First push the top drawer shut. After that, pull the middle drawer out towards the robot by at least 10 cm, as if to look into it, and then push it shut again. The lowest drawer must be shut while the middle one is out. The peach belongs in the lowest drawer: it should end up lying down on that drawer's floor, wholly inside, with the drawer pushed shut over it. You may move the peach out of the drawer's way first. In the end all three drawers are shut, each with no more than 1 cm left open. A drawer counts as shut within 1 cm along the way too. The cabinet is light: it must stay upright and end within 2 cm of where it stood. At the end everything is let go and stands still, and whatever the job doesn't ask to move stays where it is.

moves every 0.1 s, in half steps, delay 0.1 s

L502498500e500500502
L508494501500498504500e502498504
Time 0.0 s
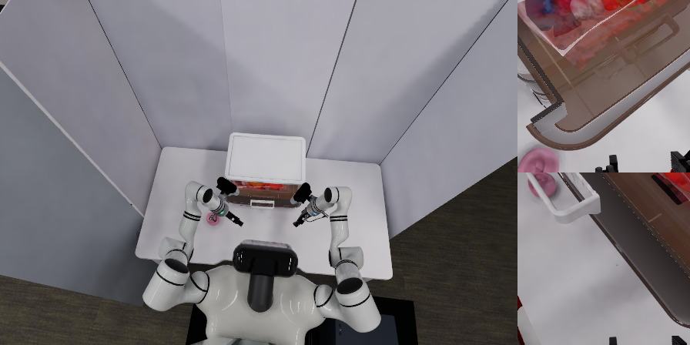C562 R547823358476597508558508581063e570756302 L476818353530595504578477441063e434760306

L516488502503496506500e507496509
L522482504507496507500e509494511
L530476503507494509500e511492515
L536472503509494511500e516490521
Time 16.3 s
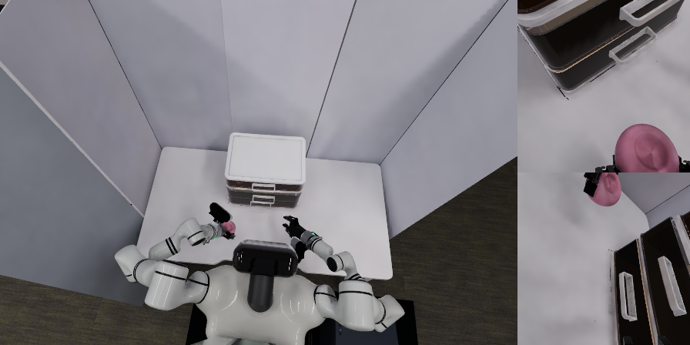C562 R530825357452559565503427569032e595758259 L467830346525592532579500438055e402752291

R433486540508498499500e457526534
R433482540508500499500e455522534
R435480538508500499500e457520532
R443480533508500499500e460516528
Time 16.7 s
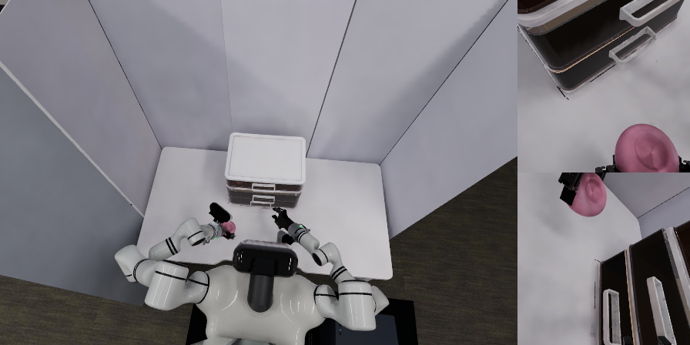C562 R518822365452556568503424565032e587763266 L467830346525592532579500438055e402752291

R452482527e466512521
R461484518504500502500e473508515
R477488512e485504507
R490496505e494502503
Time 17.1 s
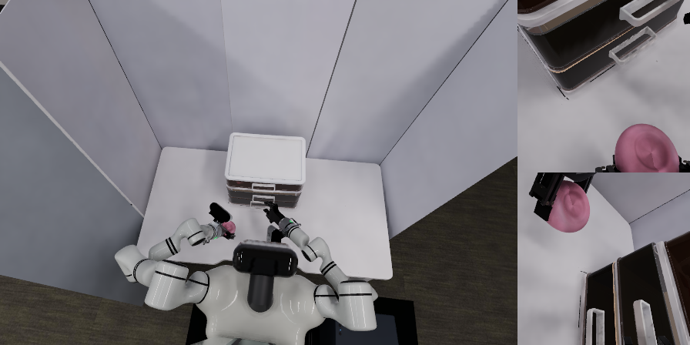C562 R509818370452553570504422562032e580765270 L467830346525592532579500438055e402752291

hold
hold
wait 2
R501506508
R503512516
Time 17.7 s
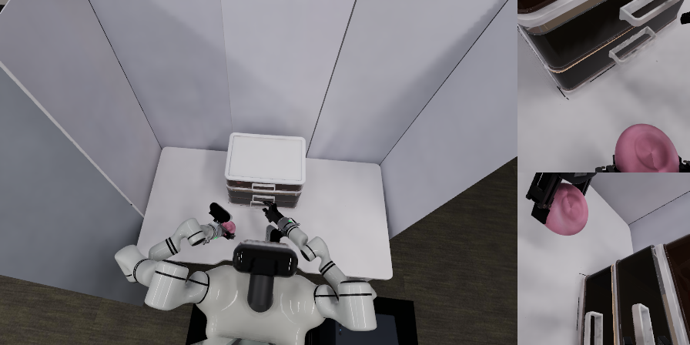C562 R508818371452553570504421562032e580765271 L467830346525592532579500438055e402752291

R502512518
R502510518
R501510516
R501510516
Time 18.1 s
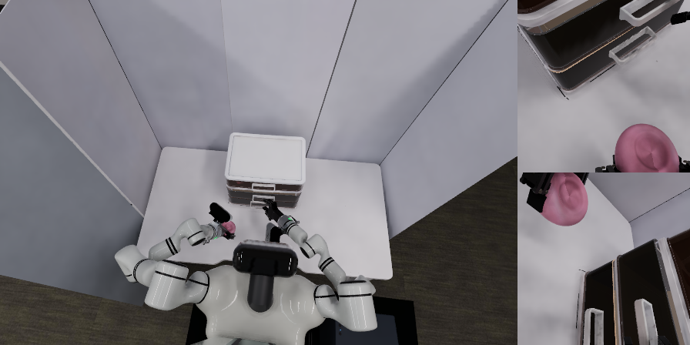C562 R509821374452553570504421562032e579765274 L467830346525592532579500438055e402752291

R501510516
R501510516
R501504510502502500468
R500500504502502500468
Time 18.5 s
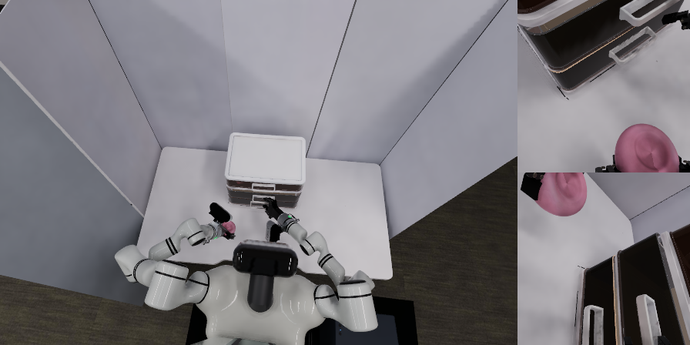C562 R509823377453553570504421562025e579765277 L467830346525592532579500438055e402752291

R498500498500500500481e507496507
R498500498500500500489e511496509
R498500498500498498489
R498500498500498500489
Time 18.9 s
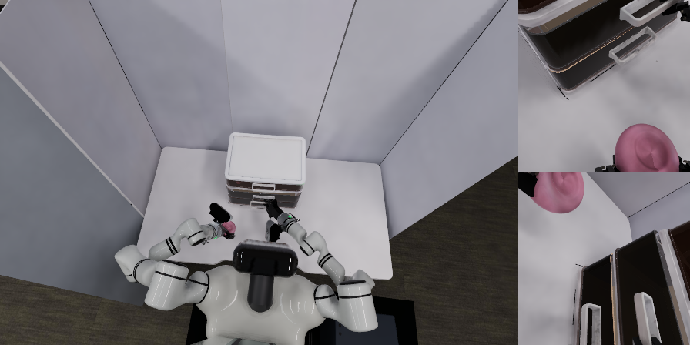C562 R509823377453553571504421561012e580764278 L467830346525592532579500438055e402752291

R499500488
R498500478
R497500472
R497500472
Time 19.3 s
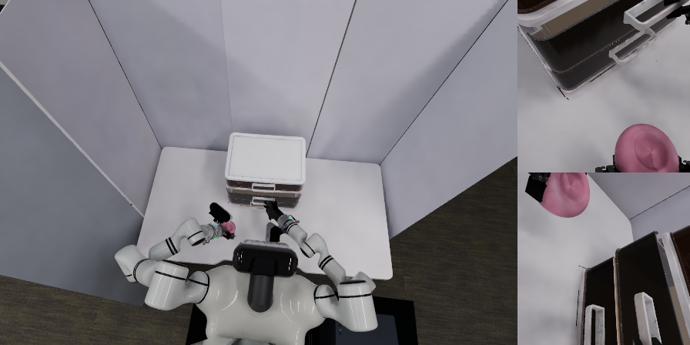C562 R509823375453553571504421561012e580765275 L467830346525592532579500438055e402752291

R498500474
R498500474
R497500472
R497502472
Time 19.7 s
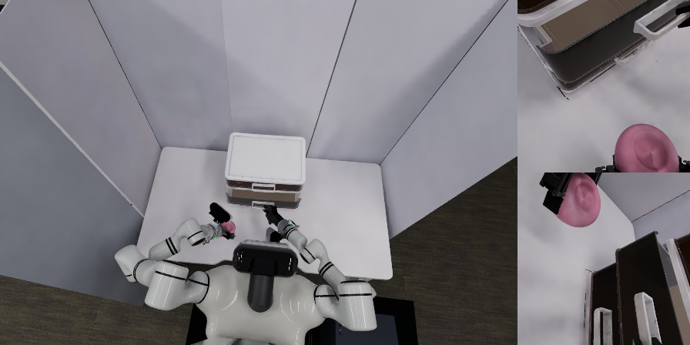C562 R509823369453553571504421561012e580765270 L467830346525592532579500438055e402752291

R497502472
R497500472
R497502472
R498502474
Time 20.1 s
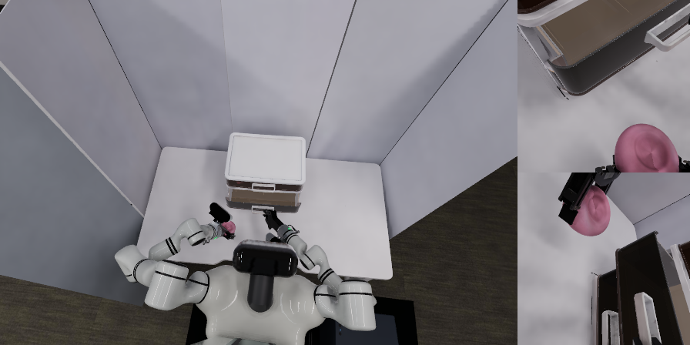C562 R508823364453552571504421561012e579766264 L467830346525592532579500438055e402752291

R498502482
R498502482
R498500480
R498502482
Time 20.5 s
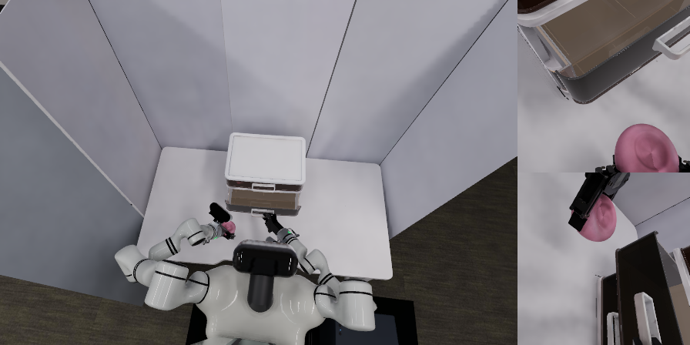C562 R508823360453552571504421561012e579766261 L467830346525592532579500438055e402752291

R498502482
R498502482e509496493
R499502484e510496495
R499502486
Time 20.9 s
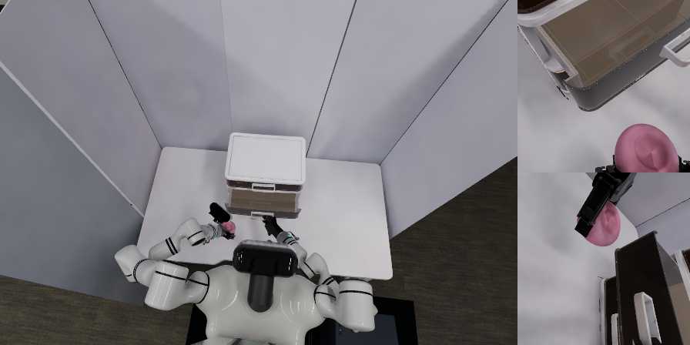C562 R508823357453552571504421561012e579766258 L467830346525592532579500438055e402752291

R499502486
R499502486
R499502486
R499502488
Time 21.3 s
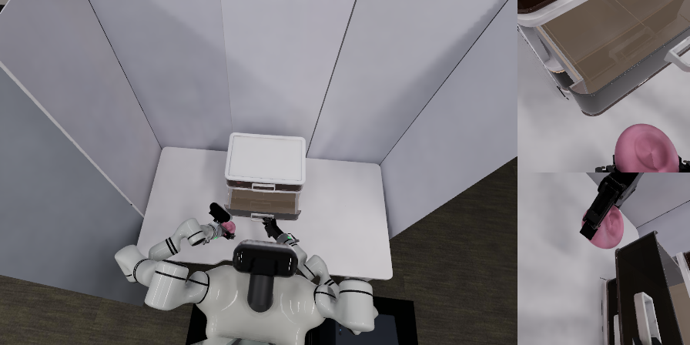C562 R508823355453552571504421561012e579765256 L467830346525592532579500438055e402752291

R499502488
R499502488
R499502490
R499502492
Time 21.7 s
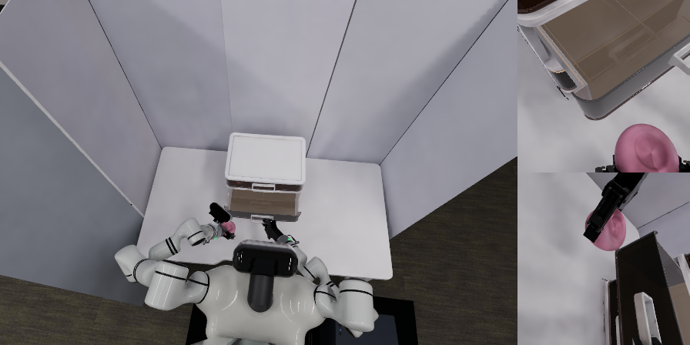C562 R508823354453552571504421561012e579765255 L467830346525592532579500438055e402752291

R499502492
R499502492
R499502490e510498503
R499502490e512496503
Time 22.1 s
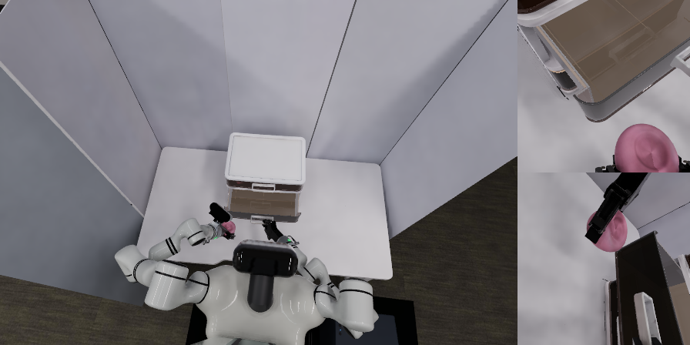C562 R508823353453552571504421561012e579765254 L467830346525592532579500438055e402752291

R499502492
R499502492
R499502492
R499502492
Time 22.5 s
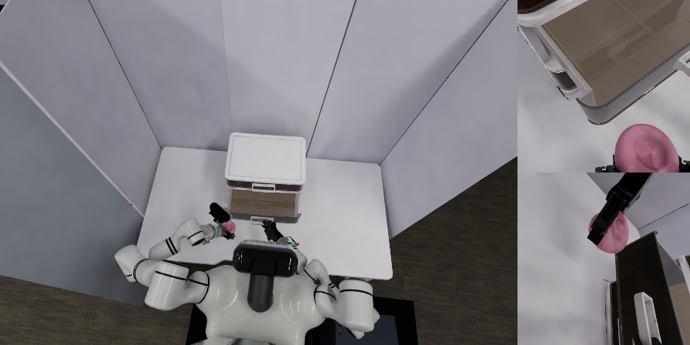C562 R508823352453552571504421561012e580765254 L467830346525592532579500438055e402752291

R499502490
R499502490
R499502494
R500502496
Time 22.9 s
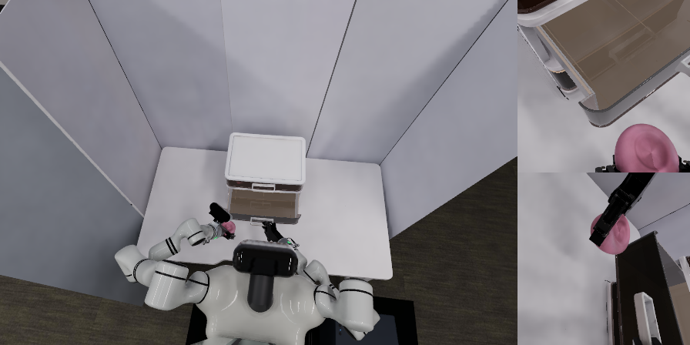C562 R508823351453552571504421561012e580764253 L467830346525592532579500438055e402752291

R500502496
R500502496
R500502496
hold
hold
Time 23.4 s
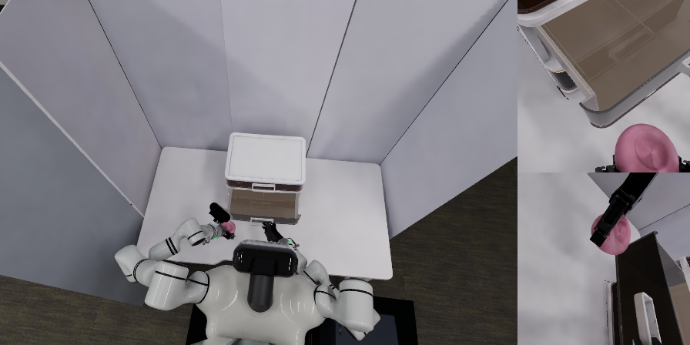C562 R508823351453552571504421561012e580764253 L467830346525592532579500438055e402752291

hold
R499500510
R500500522
R503500530
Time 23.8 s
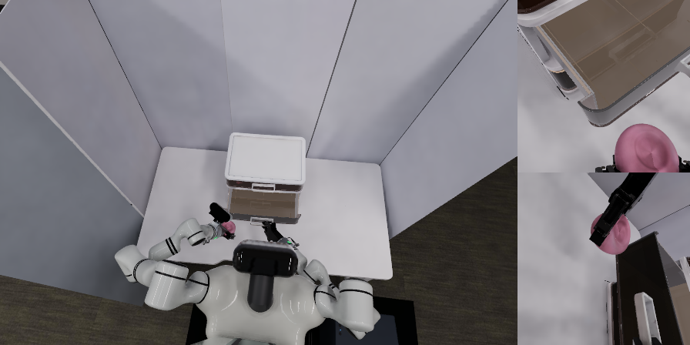C562 R508823352453552571504421561012e580765254 L467830346525592532579500438055e402752291

R503500530
R501500530
R501500528
R503500528
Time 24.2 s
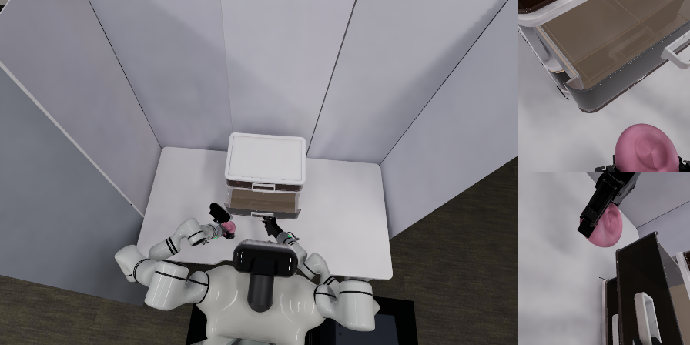C562 R508823358453552571504421561012e581765260 L467830346525592532579500438055e402752291

R503500530
R501500530
R501500528
R503500528
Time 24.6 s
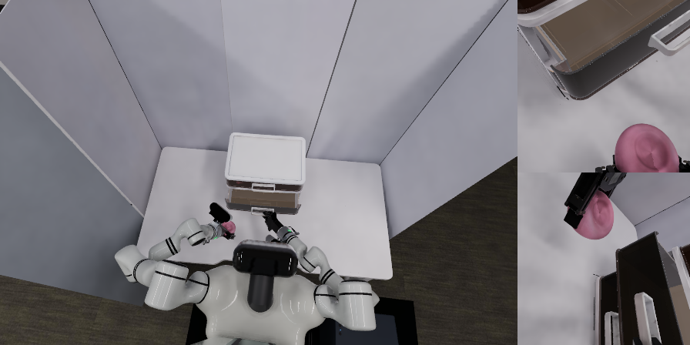C562 R508823363453552571504421561012e582765266 L467830346525592532579500438055e402752291

R503500528
R503500530
R503500528
R501500528
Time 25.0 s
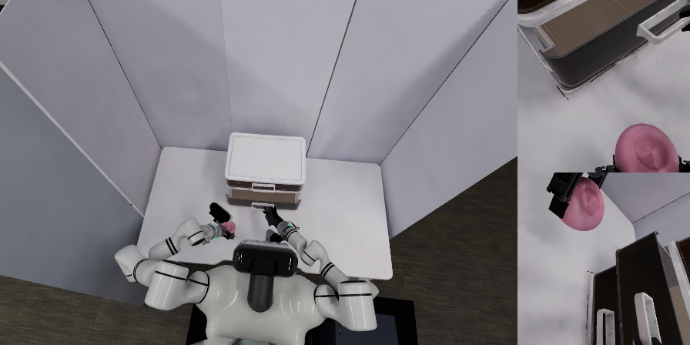C562 R509823369453552571503421561012e582764272 L467830346525592532579500438055e402752291

R501500530e506492538
R503500530e506490540
R503500528
R502500524
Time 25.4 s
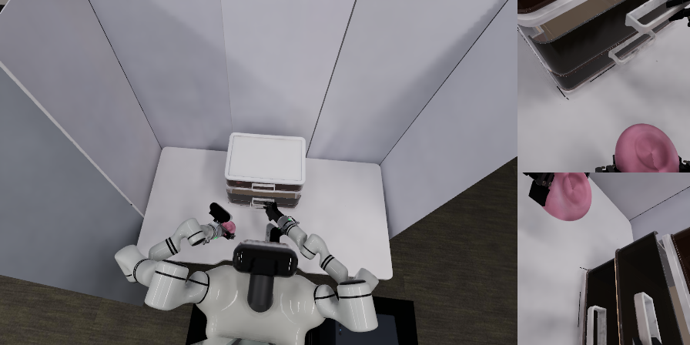C562 R509823375453552571504421561012e583763279 L467830346525592532579500438055e402752291

R502500524
R500500522
R500500520
R501500512
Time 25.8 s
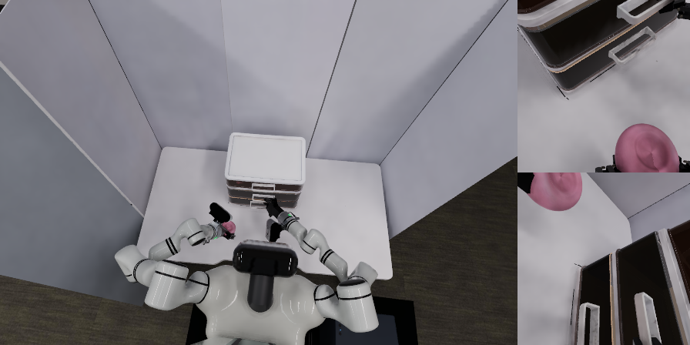C562 R509823379453552571504421561012e583762283 L467830346525592532579500438055e402752291

R500500504
R500500502500500500520
R500500502500500500520
R500498502500500500516
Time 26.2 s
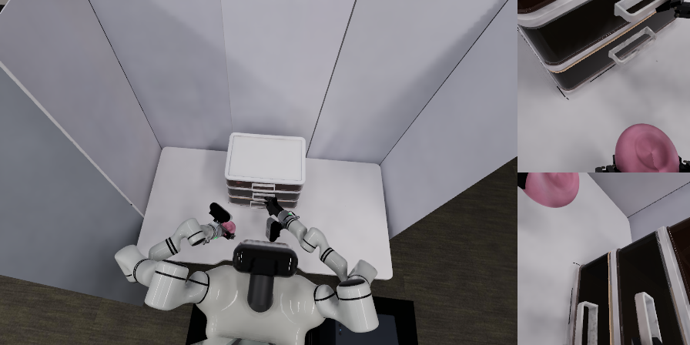C562 R509824380453553571503421561021e583761284 L467830346525592532579500438055e402752291

R498496502
hold
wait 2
R499492492
R498486482
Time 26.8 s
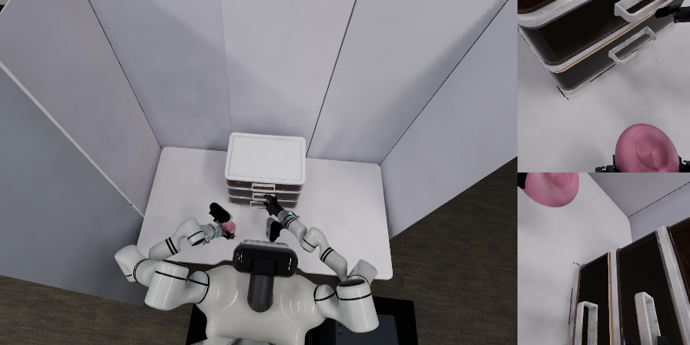C562 R509823380453553571504421561030e583761284 L467830346525592532579500438055e402752291

R500490476
R504494476
R504498474
R502502474
